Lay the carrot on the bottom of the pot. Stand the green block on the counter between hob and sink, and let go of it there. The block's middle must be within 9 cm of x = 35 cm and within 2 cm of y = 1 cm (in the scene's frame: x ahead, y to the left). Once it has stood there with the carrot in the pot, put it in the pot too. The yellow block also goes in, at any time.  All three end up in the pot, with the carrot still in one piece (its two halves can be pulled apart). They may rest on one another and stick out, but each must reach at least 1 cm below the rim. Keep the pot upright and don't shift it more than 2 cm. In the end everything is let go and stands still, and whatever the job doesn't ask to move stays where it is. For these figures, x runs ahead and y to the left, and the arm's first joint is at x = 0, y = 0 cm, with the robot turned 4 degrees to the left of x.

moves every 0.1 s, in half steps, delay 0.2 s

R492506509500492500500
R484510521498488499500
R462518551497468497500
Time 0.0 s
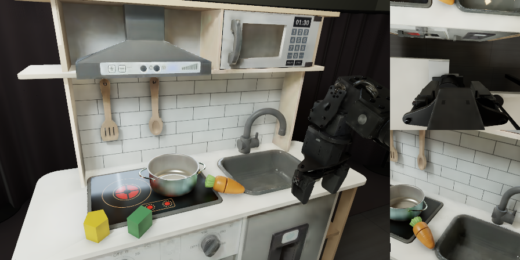C522 R552555329500599511409504458050

R442524577495450496500
R430534592492440494500
R425540598492438494500
R422544599489438495500
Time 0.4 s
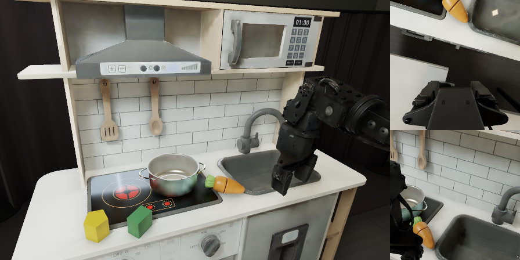C522 R543558344499600510428506431050

R422546599489436495500
R428544591491442496500
R434540582490450498500
R455532553492470499500
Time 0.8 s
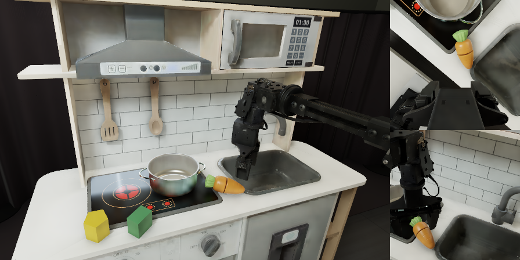C522 R528565364500600504468504405050

R476526525494486498500
R488514508497494501500
R492506503
R495502502
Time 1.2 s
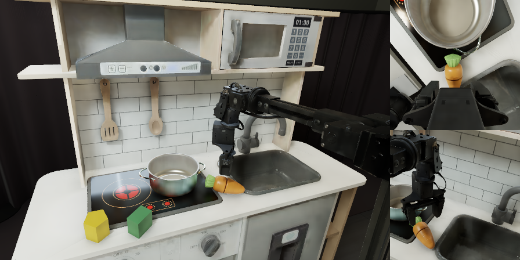C522 R522569372500600501483501402050

R495502502
R495502502
R496504500
R496502500
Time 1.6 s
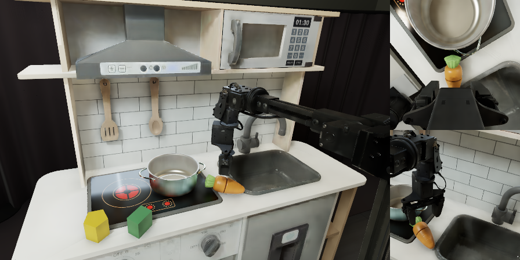C522 R522569372499600501483500402050

hold
hold
R502512496499500497500
R506522496498502495500
R506534496
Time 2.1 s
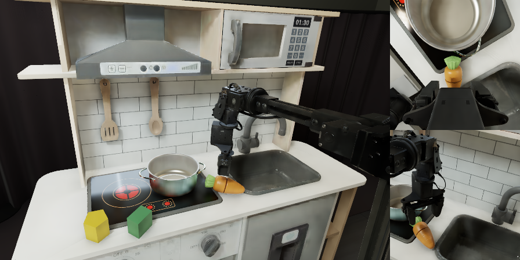C522 R521570372499600501483501401050

R504542495
R504546495
R503546497
R503536497
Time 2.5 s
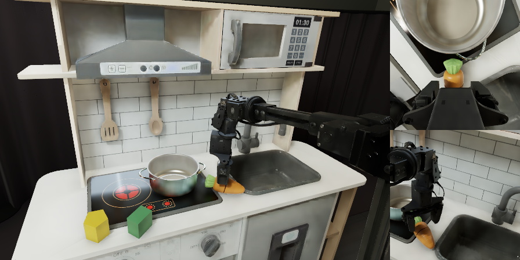C522 R521576372499600501483501401050

R503526497
R503514497
R503506497
hold
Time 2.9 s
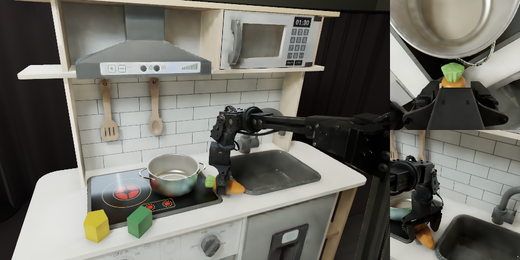C522 R521582372500600500483500401050

hold
hold
hold
hold
hold
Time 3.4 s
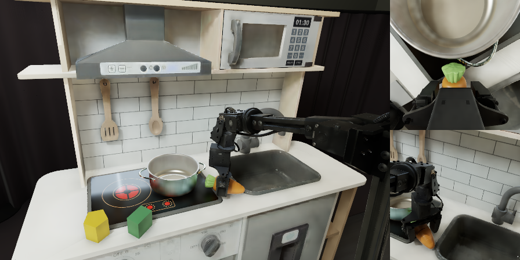C522 R521582371500600500484500401050

R500500500500500500460
R500500500500500500460
R500500500500500500464
R500500500500500500464
R500500500500500500464
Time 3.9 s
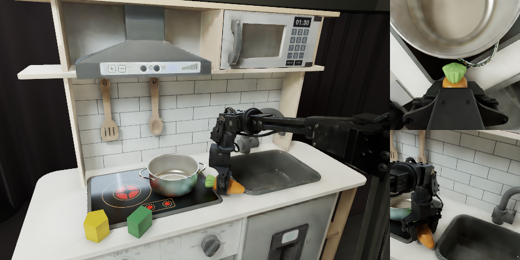C522 R521582371500600500484500401036

R496478500502500501490
R491452500505500504490
R490446498
R492446499
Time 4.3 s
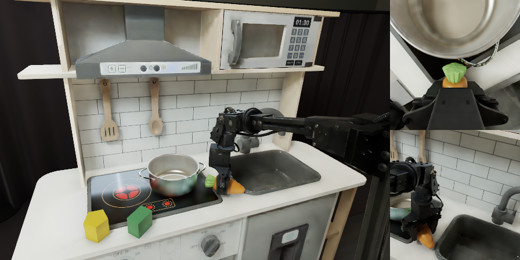C522 R521580371500600499484499401036

R496466500
R497484501
R501492498
R501492498
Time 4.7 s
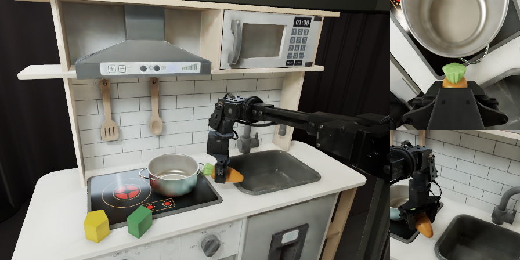C522 R520574371499600500484500401036

R501492498
R500492500
R500494500
hold
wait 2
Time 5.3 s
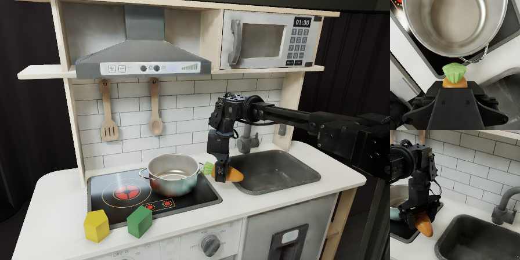C522 R520573371499600501484501401036

hold
R489466500504490502490
R477432497506480502490
R434438506519452506490
R396460514529428508490
R374502528531422505490
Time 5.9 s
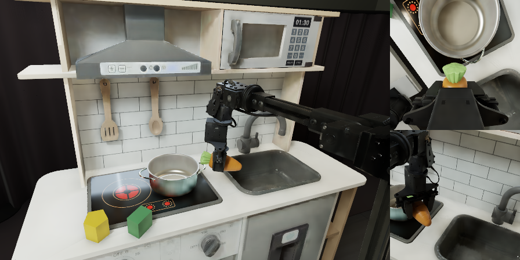C522 R514563371496600506498506400036

R367536545531422498490
R411568533518448495490
R453584519505474493490
R483580508501490494490
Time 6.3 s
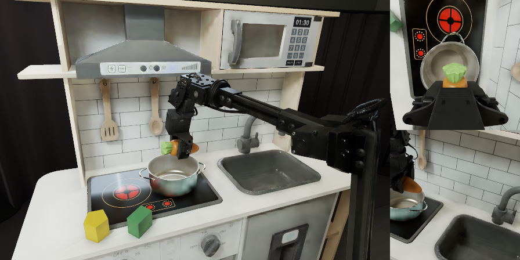C522 R489566377484596523546528416036

R498576504
R504558502
R502544501
R502526501
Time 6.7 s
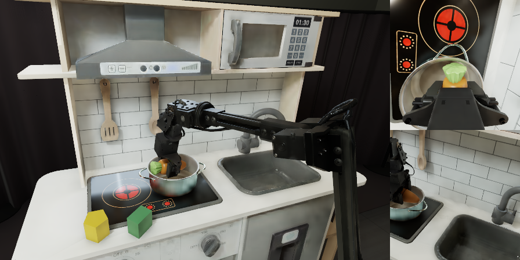C522 R487577378485596523548528417036

R502516501
R501510503
R501510503
R501508503
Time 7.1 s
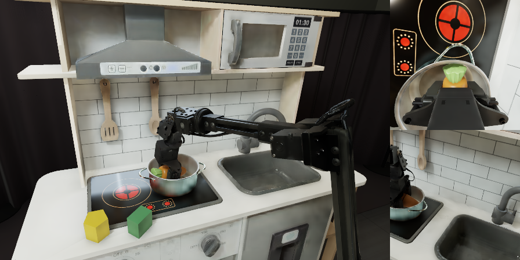C522 R487579378485596523549528417036

R501510503
R502508501
R502504501
hold
hold
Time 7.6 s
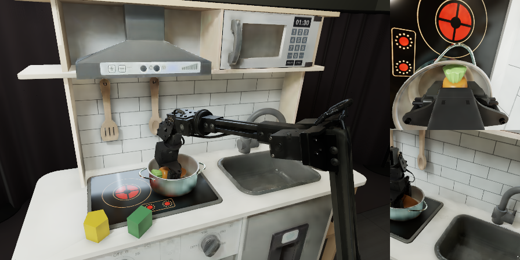C522 R488580378485596523549527417036

R500502500500502500514
R500500500500502500506
hold
hold
hold
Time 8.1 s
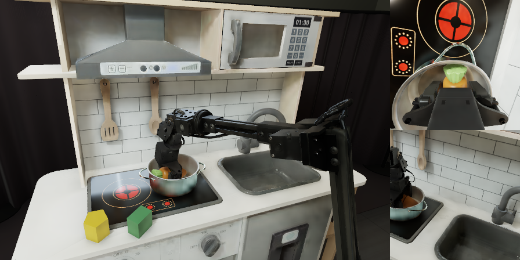C522 R488580378486596523549528417042

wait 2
R497460497499498502500
R496418494498496504500
R490408472498488499500
R487416451498480495500
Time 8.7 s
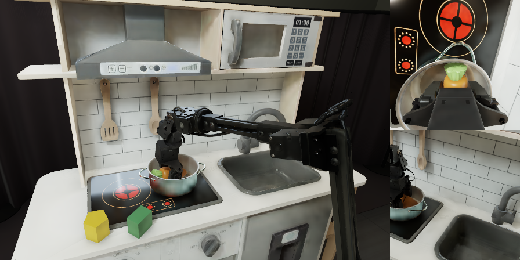C522 R488573377488597521550524417042

R477454418491468490500
R474486395487458485500
R471504385485456485500
R472514383484456487500
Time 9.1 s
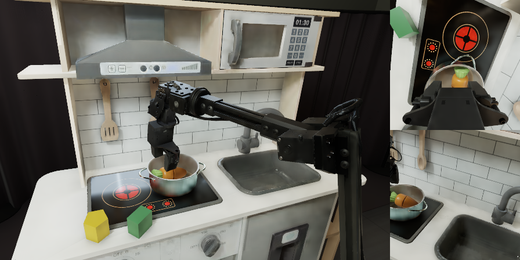C522 R484565364492599515567516427042

R473518392484458491500
R478520401484462491500
R485518435489474495500
R487518464492486499500
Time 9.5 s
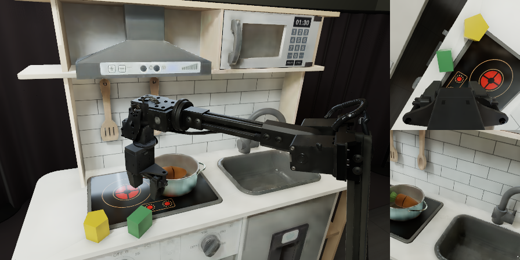C522 R478571342500600503586502450042

R494510484496494500500
R497504492
R498498495
R498498495
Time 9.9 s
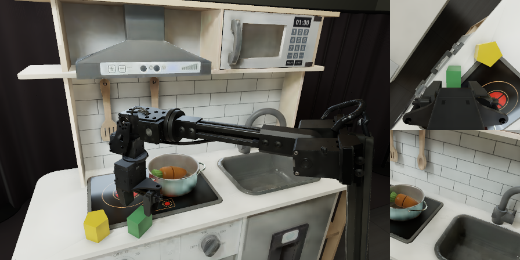C522 R478572340501600501588500453042

R498498495
R498498495
R497498497
hold
hold
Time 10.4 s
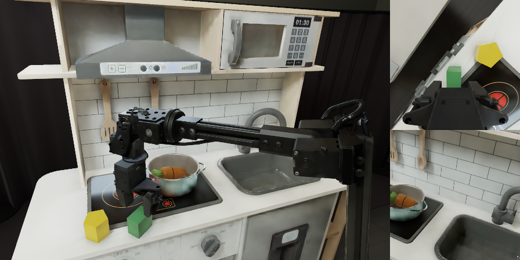C522 R478572339500600501588500453042

hold
R500510500500500500507
R500520500500500500507
R503528499498502499505
R503532499
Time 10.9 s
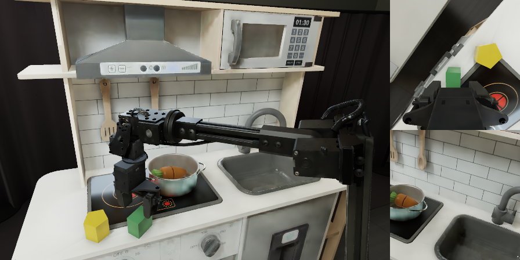C522 R477574339499600501588501453048

R502528501
R502524501
R502514501
R500508500
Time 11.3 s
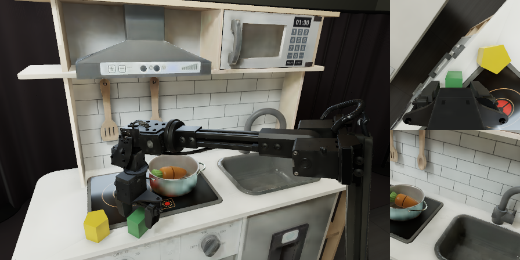C522 R477579339499600500588501453049

R499504502
hold
hold
hold
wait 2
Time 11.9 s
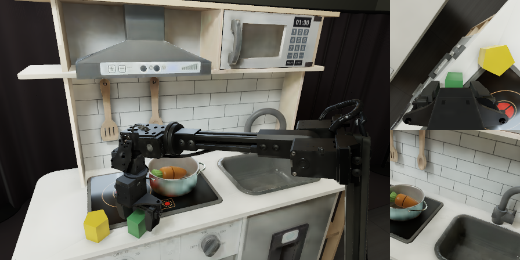C522 R477579339500600500589500453049

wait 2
R500500500500502500460
R500500500500502500460
R500500500500500500465
R500500500500500500475
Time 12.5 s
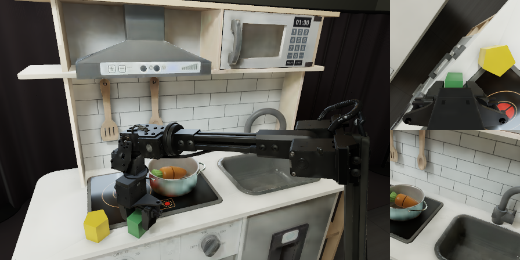C522 R477580339500600500589500453026

R500500500500500500475
R500500500500500500475
R505476504
R509454510501500503490
R511448509
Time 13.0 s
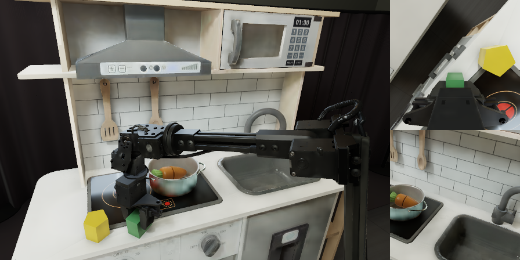C522 R478579339501600499588499453026

R511448509
R508464506
R503480503
R502490501
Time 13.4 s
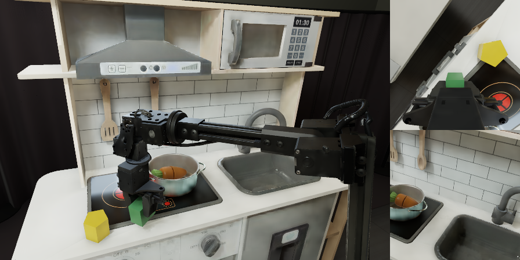C522 R479572340500600500588500453026

R504492502
R504492502
R502492501
R503494499
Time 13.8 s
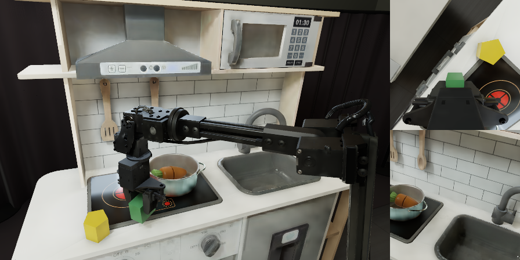C522 R479572340500600500588500453026

R502494501
hold
hold
hold
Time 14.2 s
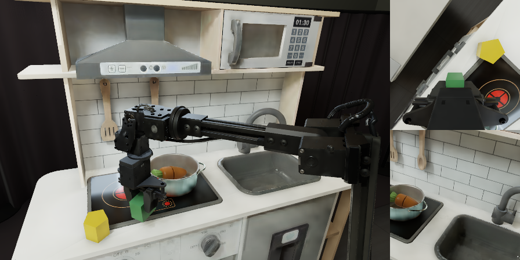C522 R479571340500600500588500453026

hold
R509504504500502500490
R519506511500506500490
R553502529500516500490
R583502545500526500490
R607500560504534502490
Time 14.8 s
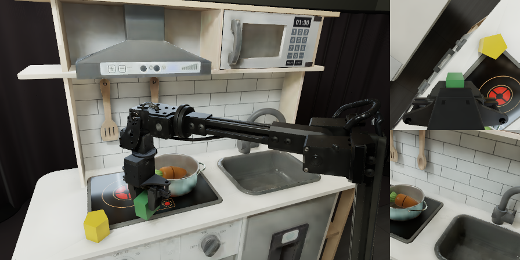C522 R484571342500600499586499450026

R617498566504534500490
R620498565503536499490
R619498563503538499490
R611512557503534499490
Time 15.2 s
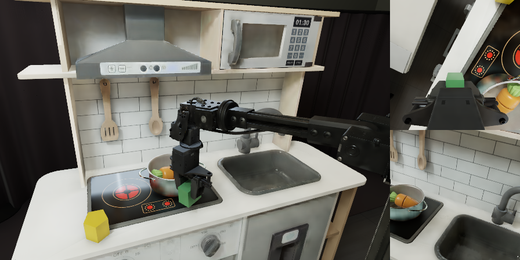C522 R509571356500600499570499429026

R601522553502530501490
R568540534499520497490
R540554519499514497490
R515538506
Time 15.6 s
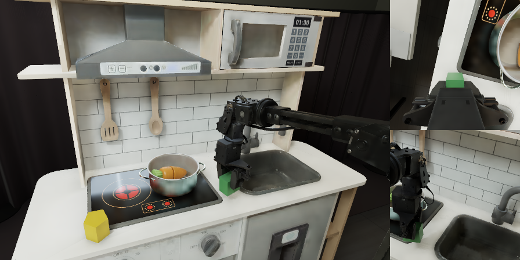C522 R526575365499600500557501418026

R506516501
R502508501
R502508501
R502508501
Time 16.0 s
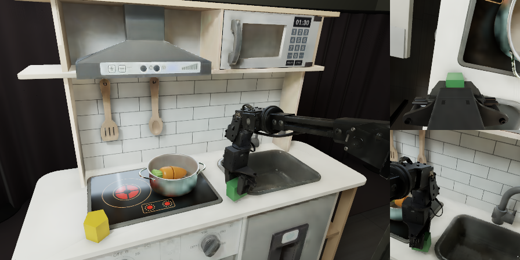C522 R527578365499600501556501417026

R500506500
hold
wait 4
R500502500500500500525
R500502500500500500525
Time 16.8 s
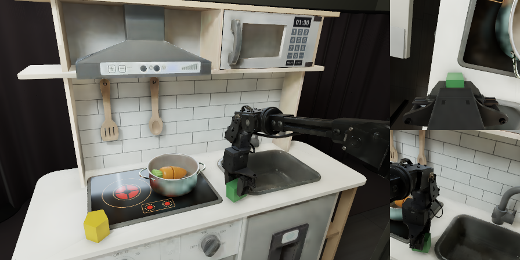C522 R527579365499600500556500417026

R500500500498500499519
hold
hold
hold
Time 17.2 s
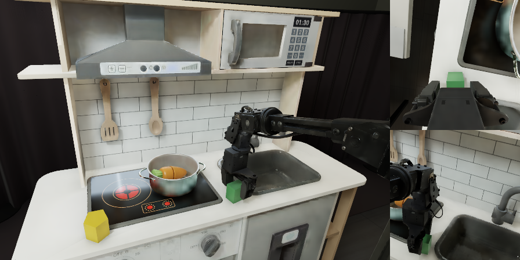C522 R527579365499600500556500417048

hold
R485476494502502501500
R471452487504504502500
R432436471504506502500
R397430455502506501500
R374442443502504501500
